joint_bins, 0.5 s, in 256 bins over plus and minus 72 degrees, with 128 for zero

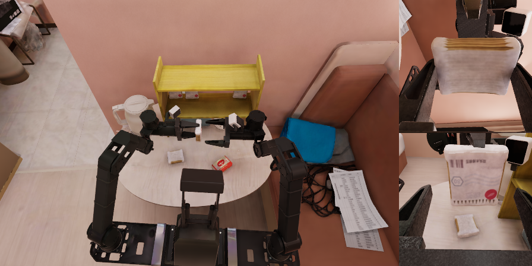R joints 18 113 -54 -59 71 -9, 355 -45 243, 2 100 -1, 100 -2 7, 86. L joints -22 121 -59 -71 -69 -89, 356 -1 246, -2 -100 1, -11 1 99, 74. Camera -182 -47 1010, 57 4 -82, 4 -100 -2

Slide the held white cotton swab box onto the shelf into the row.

133 129 124 133 123 125 221 128 128 128 128 128 129 83
